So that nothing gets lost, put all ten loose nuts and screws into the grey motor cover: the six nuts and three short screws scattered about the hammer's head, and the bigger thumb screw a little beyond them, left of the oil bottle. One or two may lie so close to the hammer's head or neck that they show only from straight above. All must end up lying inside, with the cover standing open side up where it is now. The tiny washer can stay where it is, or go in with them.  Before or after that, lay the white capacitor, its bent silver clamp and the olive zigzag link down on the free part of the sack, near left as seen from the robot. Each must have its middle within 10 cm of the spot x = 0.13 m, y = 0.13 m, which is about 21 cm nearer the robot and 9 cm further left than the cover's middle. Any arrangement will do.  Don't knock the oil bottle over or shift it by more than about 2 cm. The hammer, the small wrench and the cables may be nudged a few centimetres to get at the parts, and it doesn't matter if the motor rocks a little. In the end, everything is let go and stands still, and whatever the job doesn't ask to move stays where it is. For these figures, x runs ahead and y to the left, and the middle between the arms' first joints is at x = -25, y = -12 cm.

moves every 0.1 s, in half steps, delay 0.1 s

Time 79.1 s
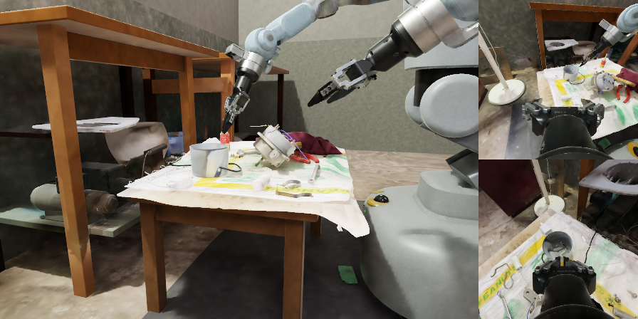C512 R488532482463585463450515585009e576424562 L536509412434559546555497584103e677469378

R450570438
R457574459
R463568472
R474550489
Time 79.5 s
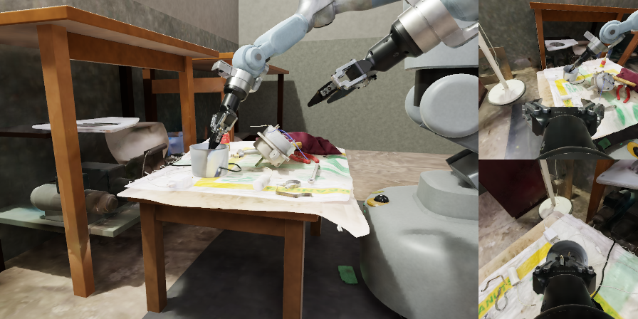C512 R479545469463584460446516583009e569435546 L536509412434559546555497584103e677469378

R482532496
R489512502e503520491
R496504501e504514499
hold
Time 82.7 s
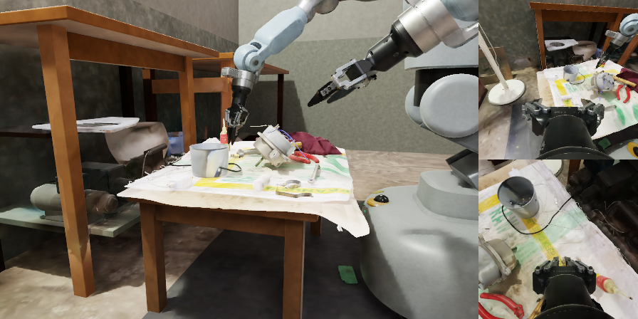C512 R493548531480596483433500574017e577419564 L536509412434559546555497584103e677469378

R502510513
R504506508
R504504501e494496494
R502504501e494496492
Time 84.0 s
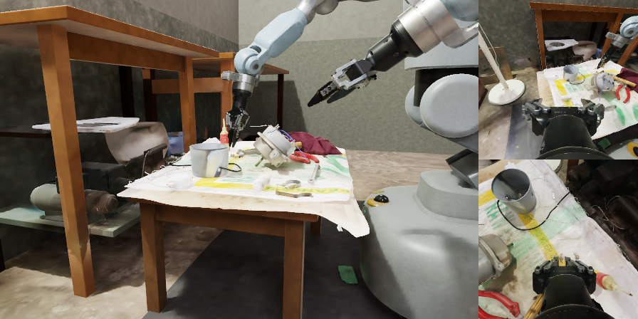C512 R493550534480596483433499575017e576420563 L536509412434559546555497584103e677469378

R499532496
R499534497
R499528497
R501522498
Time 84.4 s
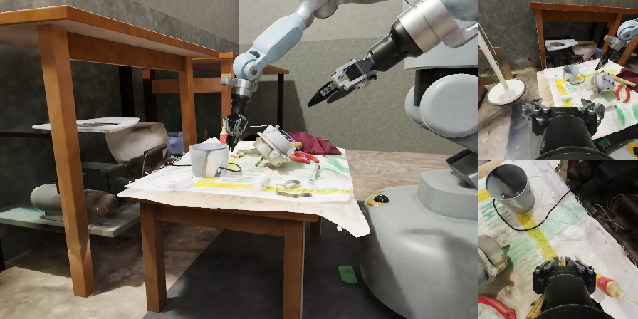C512 R492555533480596483433500575017e575423561 L536509412434559546555497584103e677469378

R500518500
R500516500
R502512501
R503510499
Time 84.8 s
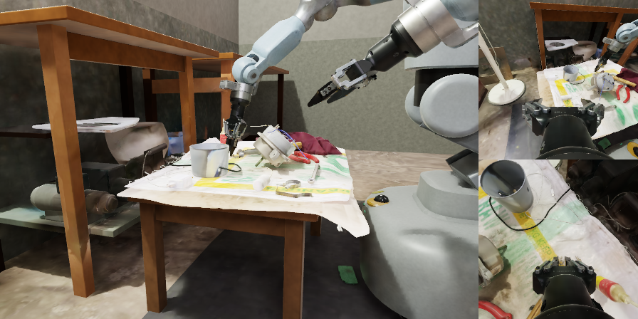C512 R491557532480596483433500575017e574426559 L536509412434559546555497584103e677469378

R503508499
R504506499
R504506499
R504506499
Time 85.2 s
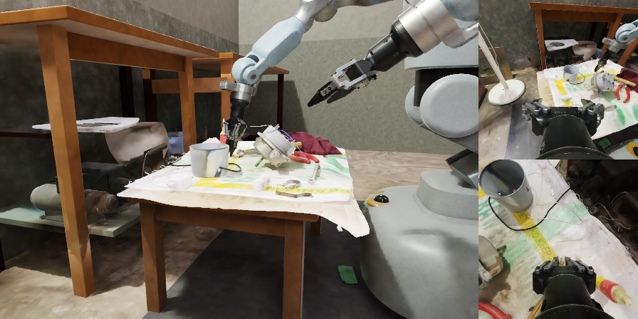C512 R491558532480596483433499575017e574426559 L536509412434559546555497584103e677469378

R504504501
R504504501
R504504501
R504504501
R504504501
R504504501
R502504501
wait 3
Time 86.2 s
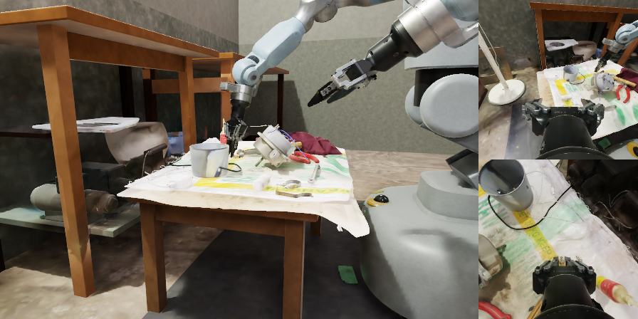C512 R492559532480597483433500575017e574427559 L536509412434559546555497584103e677469378

hold
R501500498500500500484
R501500498500500500484
R501500498500500500491
R501500498500500500495
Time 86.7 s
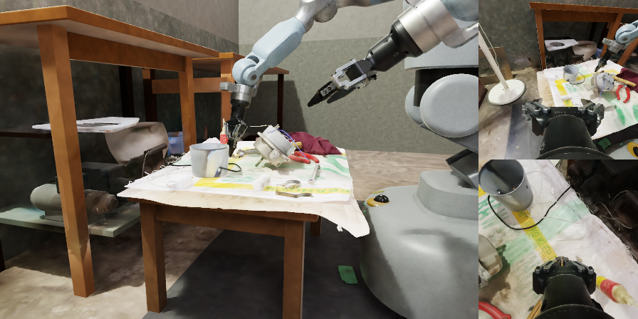C512 R492558533480597483433500575007e574426559 L536509412434559546555497584103e677469378

R501500498500500500495
R501498498500500500495
R499482497
R499464496
R491432467498504506495
R488410438497508509495
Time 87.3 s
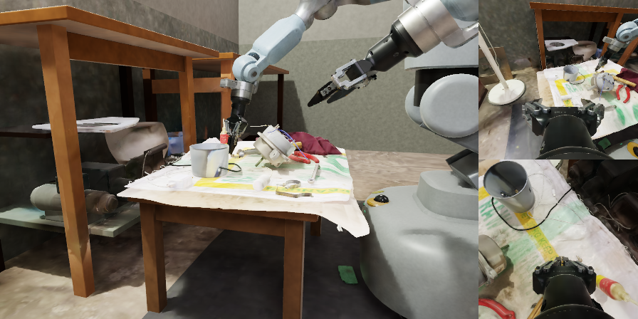C512 R492554532480597483434499575007e575423561 L536509412434559546555497584103e677469378

R491408399493510514495
R491414382490514518495
R496434367489516519495
R492444361490518522495
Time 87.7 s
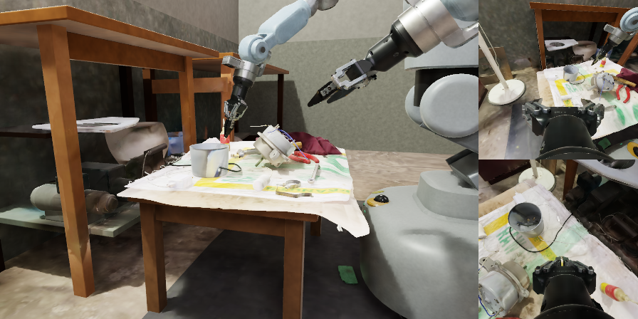C512 R488537514467593483443495582007e577416564 L536509412434559546555497584103e677469378

R496468363489516519495
R498488368490512518495
R490514390493512513495
R481528404495510509495
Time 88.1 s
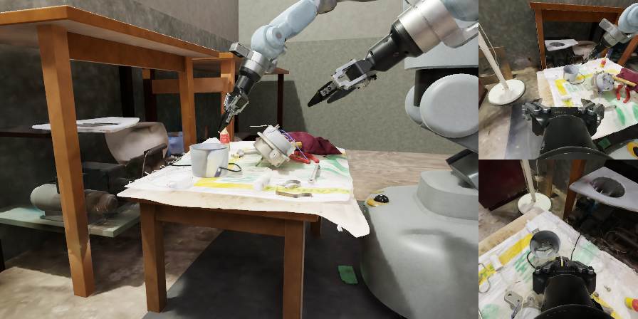C512 R485532488451586482455493589007e574421560 L536509412434559546555497584103e677469378

R461550431495506507495
R448568450496504505495e485582435
R447572477e493582442
R455570488
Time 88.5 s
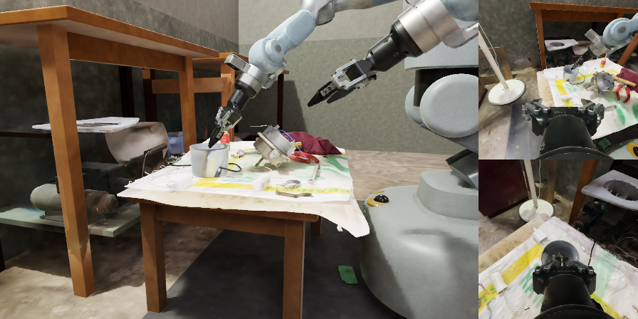C512 R478542473447583481457493590007e569433547 L536509412434559546555497584103e677469378

R464546500
R475530504
R487512506
R494504504e504514499
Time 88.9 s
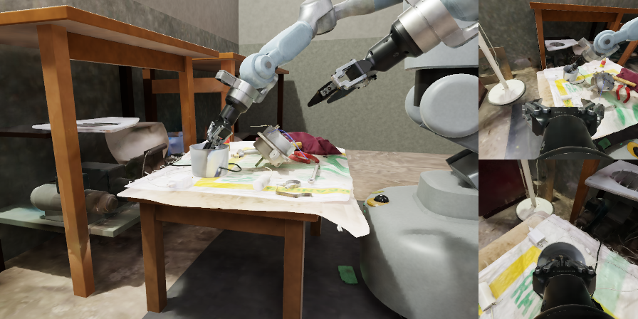C512 R473551472447583482458494591007e569441540 L536509412434559546555497584103e677469378

Re504512501
hold
R498500506
R498500506
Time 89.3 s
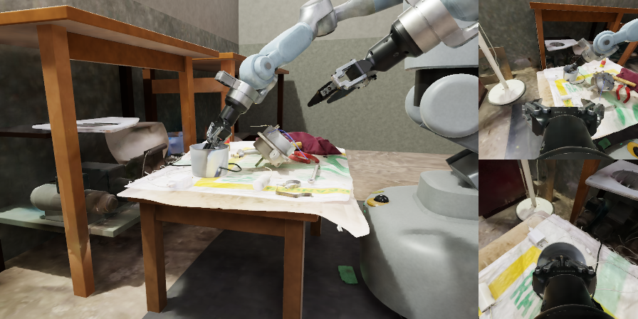C512 R473551472447583481458494591007e569442540 L536509412434559546555497584103e677469378

hold
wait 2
R499498502500500500520
R499498502500500500520
R509484503500500500517
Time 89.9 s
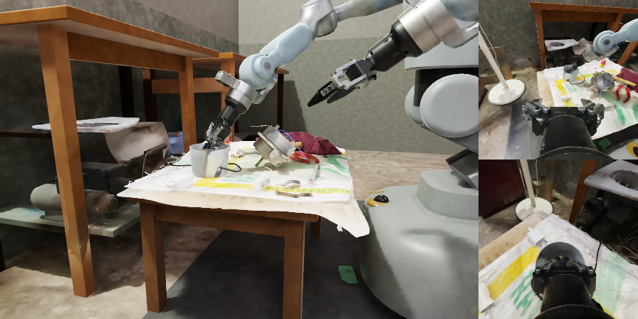C512 R473551472447583482459494591015e569442541 L536509412434559546555497584103e677469378

R518472504500500500506
R533444510
R547424512
R553420531499504497500e528468578
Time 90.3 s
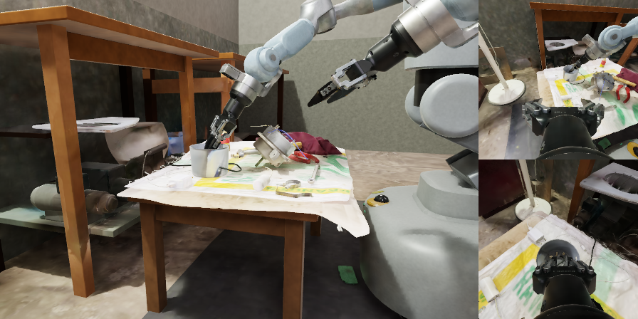C512 R477544476447583483460493591026e571439548 L536509412434559546555497584103e677469378

R555428541498508495500e533474575
R545454558497518490500
R535470570498524489500
R529492593497536484500
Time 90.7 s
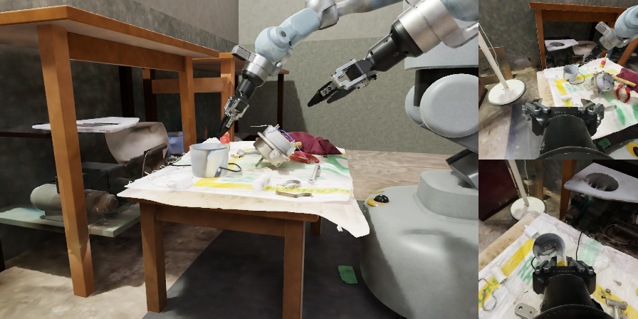C512 R487533488450586488470496595026e577433562 L536509412434559546555497584103e677469378

R524506612497546480500
R522526618495550477500
R521542620495554477500
R517554612497548480500
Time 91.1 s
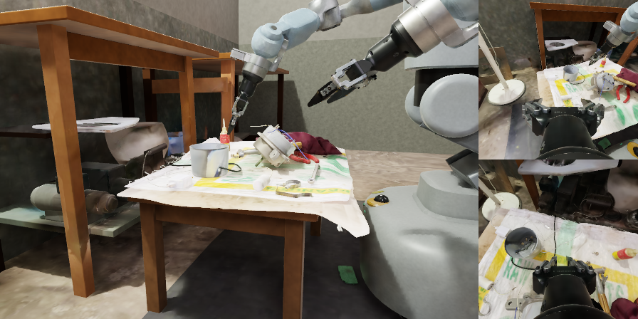C512 R492536510462593500502501600026e582434568 L536509412434559546555497584103e677469378

R514558603498540482500
R512552585500530487500
R509542569501522492500
R506528543499510496500
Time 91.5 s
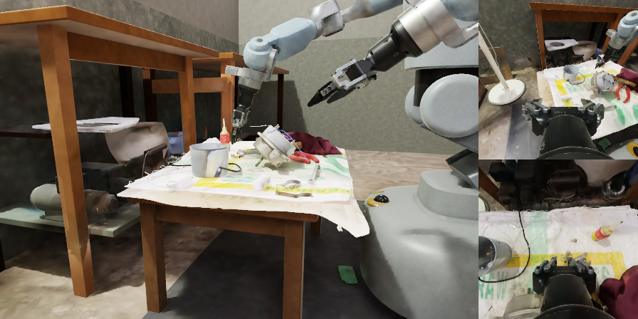C512 R496546529474596508528500596026e584438570 L536509412434559546555497584103e677469378

R504518529
R502508511
R501504503e496490499
Re494490498
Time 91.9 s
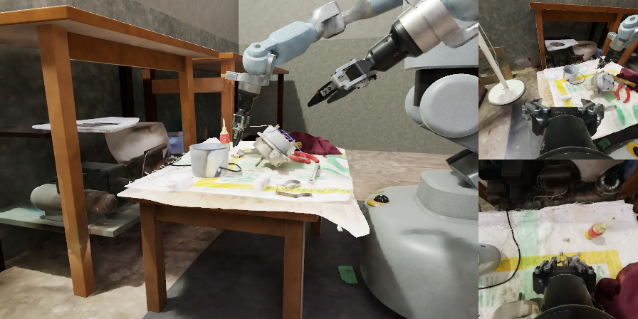C512 R497550534476597508531500595026e585439571 L536509412434559546555497584103e677469378

R496496501
R496496499
R496498499
R496498499
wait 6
R497510501
R495520502
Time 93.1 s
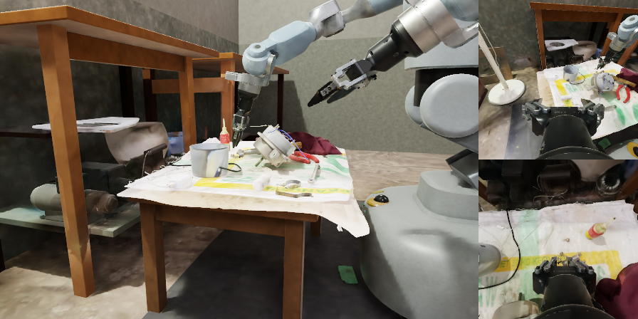C512 R496550534475597508531500595026e585438570 L536509412434559546555497584103e677469378

R496530505
R499532504
R499528504
R499522502
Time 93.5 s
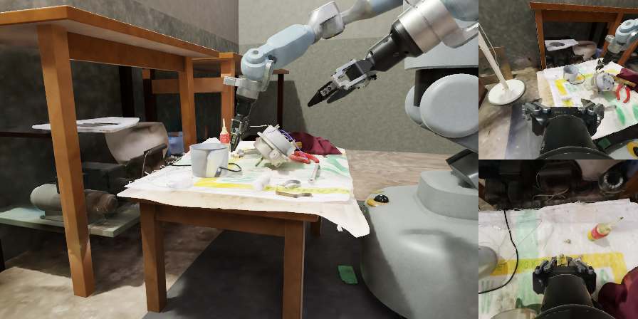C512 R494554534475596508531500595026e584440568 L536509412434559546555497584103e677469378

R501518503e491494490
R502516501e491490490
R498508506
R499504504
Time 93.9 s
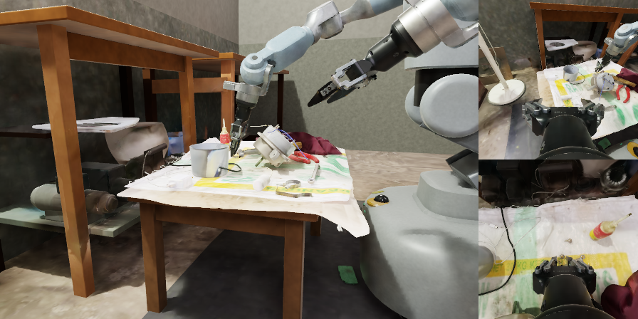C512 R494558534475597508530500595026e582440566 L536509412434559546555497584103e677469378

R499504502
hold
hold
hold
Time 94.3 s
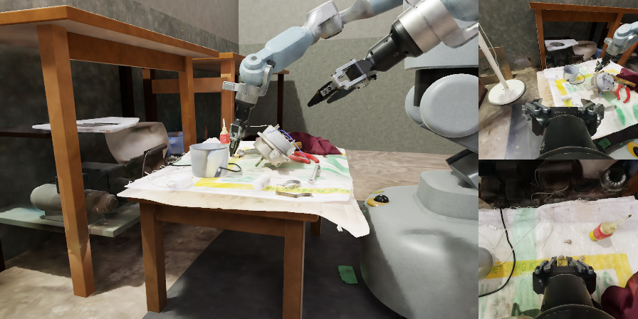C512 R494558535475597508531500595026e582440566 L536509412434559546555497584103e677469378

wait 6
R500500500500500500474
R500500500500500500474
R500500500500500500484
R500500500500500500489
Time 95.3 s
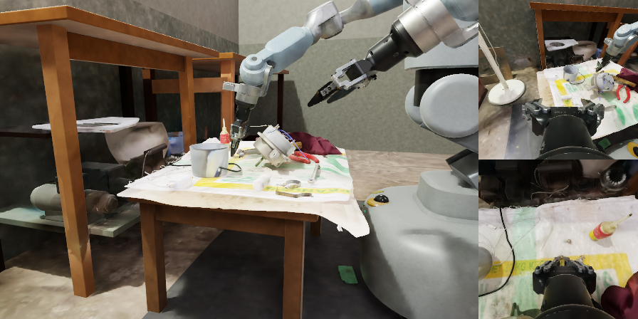C512 R494558535475597508531500595012e582440566 L536509412434559546555497584103e677469378

R500500500500500500489
R500500500500500500489
R503482497
R506466494
R500432460498490506490
R491410429497478509490
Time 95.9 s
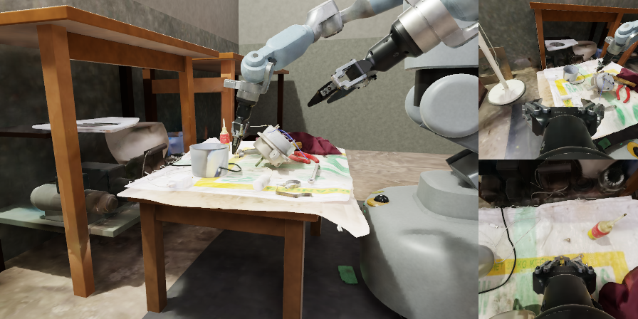C512 R495554534475597508530499595012e582438567 L536509412434559546555497584103e677469378

R484406397493460514490
R479412386491450518490
R480432376491446520490
R479446369492442523490
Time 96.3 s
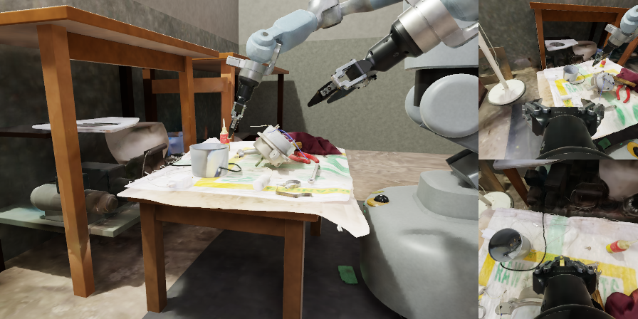C512 R491537514464593495501506600012e582430570 L536509412434559546555497584103e677469378

R482468371493446521490
R482482377494452517490
R475506391495460515490
R463522406495468513490
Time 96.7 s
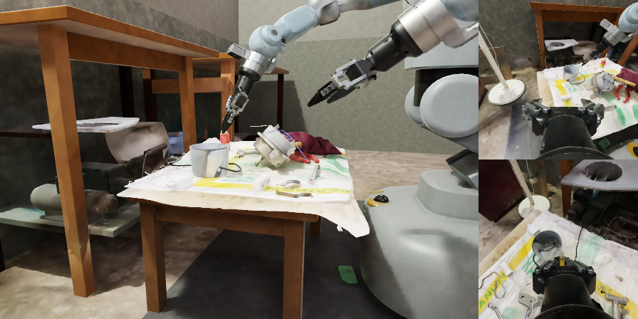C512 R487532487457587475462508592012e578429564 L536509412434559546555497584103e677469378

R460552428498482506490e463528430
R455568442499492502490
R456572463
R458568481
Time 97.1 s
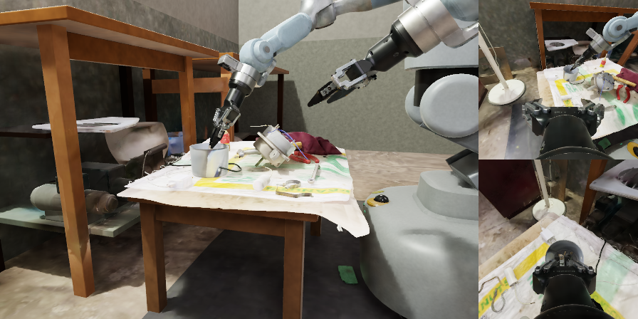C512 R480542471457584467450509586012e571435550 L536509412434559546555497584103e677469378

R470548496
R479530499
R487512502
R494504500
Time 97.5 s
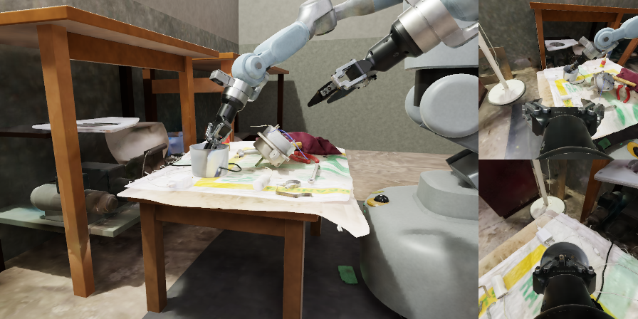C512 R475551469457584467450508586012e569441541 L536509412434559546555497584103e677469378

Re505508504
hold
hold
hold
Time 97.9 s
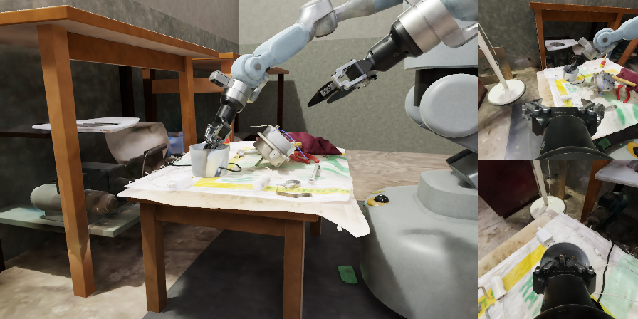C512 R475551468457584467450508586012e570443541 L536509412434559546555497584103e677469378

R499498504
hold
hold
hold
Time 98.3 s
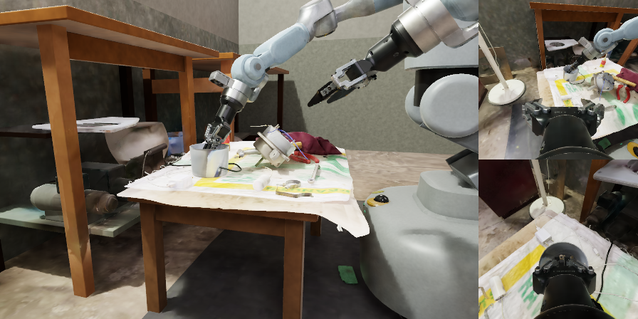C512 R474551469457584468451508587012e570443541 L536509412434559546555497584103e677469378

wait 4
R500498500499500502514
R500496500499500502511
R509482505500500500509
R515468512
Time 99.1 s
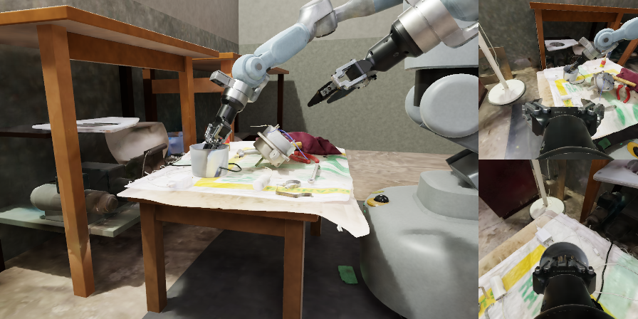C512 R475550469457584467451508587021e570442543 L536509412434559546555497584103e677469378

R530438528
R546418538
R549418558503496497500
R554432570506494494500
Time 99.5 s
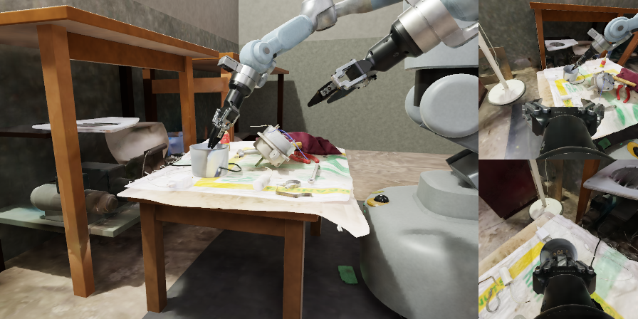C512 R481539478457585469451507587022e574434555 L536509412434559546555497584103e677469378

R543464594510494491500
R538490607513492488500
R534518625516494485500
R530534632519494483500
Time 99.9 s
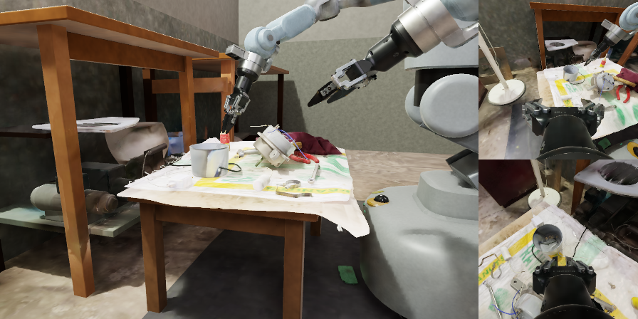C512 R490533497465590473447505585022e579424567 L536509412434559546555497584103e677469378

R527554628518494485500e501470504
R522562623517496487500e494478494
R518558604514496490500
R513548583509498493500
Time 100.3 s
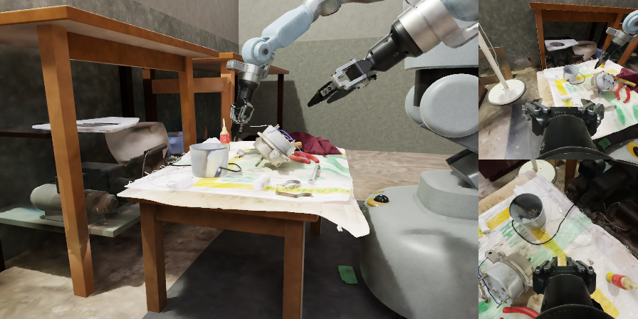C512 R496543521476595483444501583022e580419569 L536509412434559546555497584103e677469378

R510536555504500495500
R508526537e491490488
R503512516e489484488
R499502510
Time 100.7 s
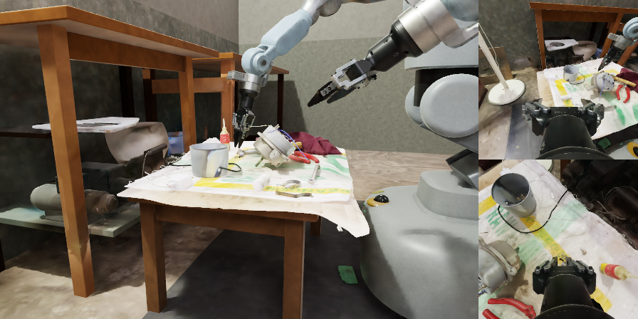C512 R499550530479596485443501582022e580420568 L536509412434559546555497584103e677469378

R497496503
R497498501
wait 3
R496512499
R495526496
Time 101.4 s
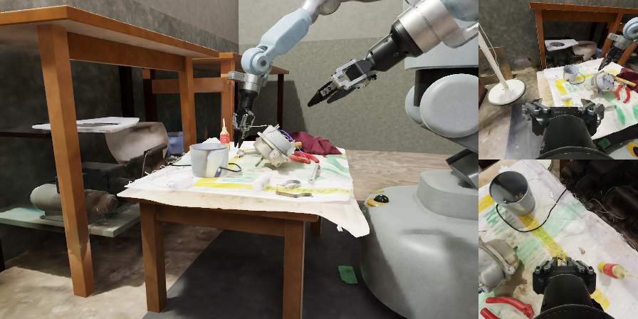C512 R498550531479597485443500582022e579419567 L536509412434559546555497584103e677469378

R498536495
R499536497e482514474
R496528499e483506475
R497520503
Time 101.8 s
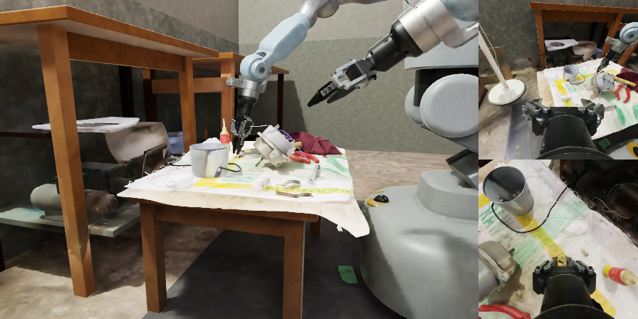C512 R497556530479596485443501582022e577422564 L536509412434559546555497584103e677469378

R497512503
R500512500
R501508498
R503506499
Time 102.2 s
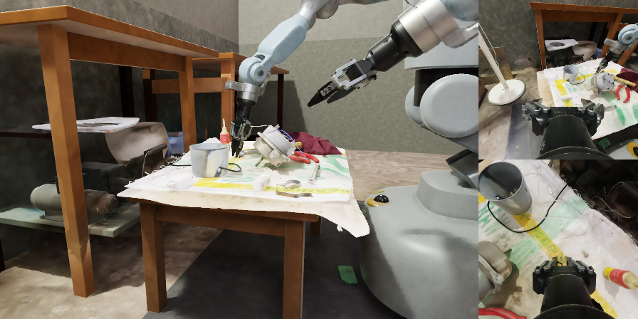C512 R496558530478597485443500582022e576423562 L536509412434559546555497584103e677469378

R503504499
R503504499
R502504501
R502502501
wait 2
R502502501502500501478
R502502501502500501478
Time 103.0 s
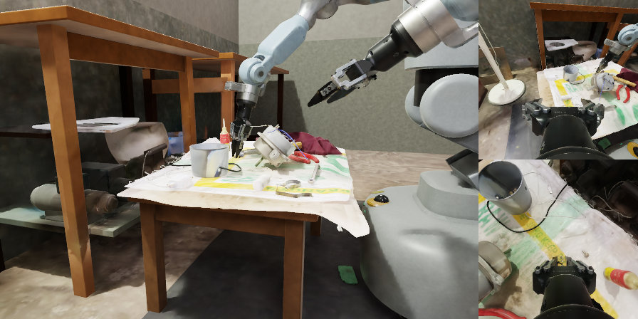C512 R496558530478597485443500582018e576424562 L536509412434559546555497584103e677469378

R503500497500500500487
R503500499498500499494
R503500499500500500494
R500500500500500500494
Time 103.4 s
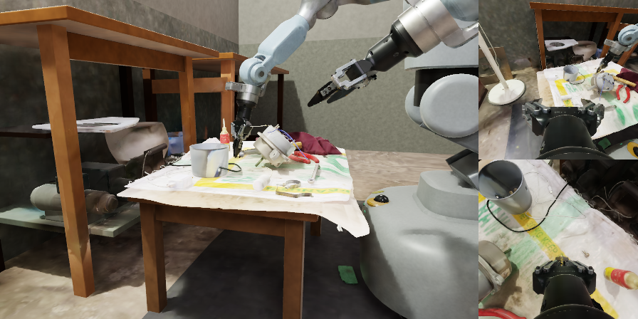C512 R496558530478597485443500582007e576423562 L536509412434559546555497584103e677469378

R501484498
R499466496
R490434469499502504494
R485412440497504509494
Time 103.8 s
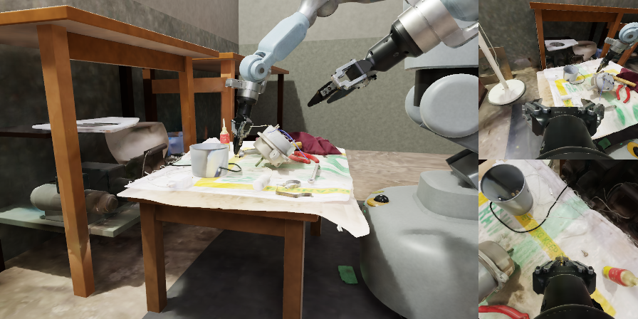C512 R496554529478597486444499583007e576420563 L536509412434559546555497584103e677469378

R484406403494506517494
R484414388493508519494
R485434369491508520494e492480487
R480446365490508522494e485498478
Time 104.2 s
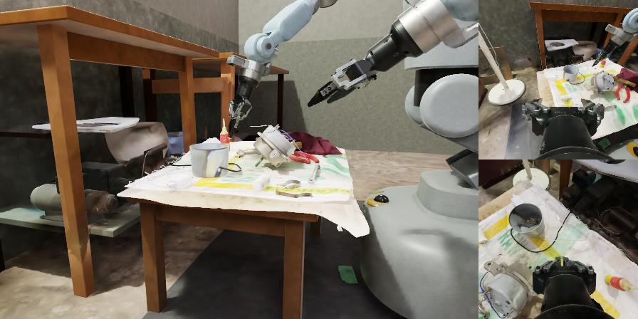C512 R492537512465593485450496587007e577413564 L536509412434559546555497584103e677469378

R484470371491506520494
R483488379492506516494
R481514398495506513494
R473526410496504511494e479574457
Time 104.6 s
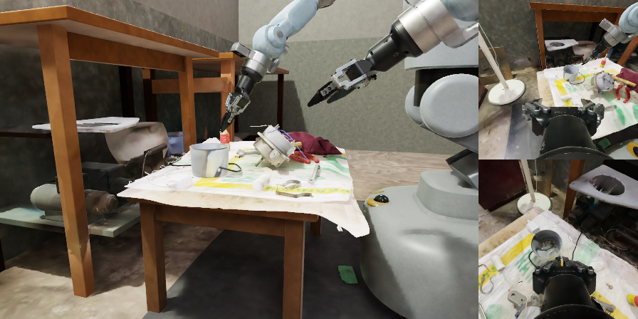C512 R486531488451586483456493590007e573417557 L536509412434559546555497584103e677469378

R460554435498504506494e483592452
R449574448497504503494
R449574471
R453566490
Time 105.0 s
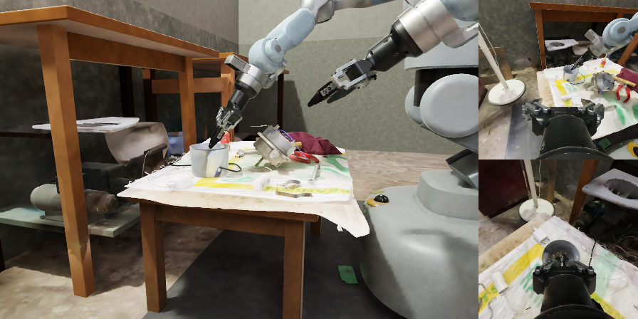C512 R479542473448583481457493590007e569432546 L536509412434559546555497584103e677469378

R465546502e504556470
R478530503e508548484
R491514501
R496504501
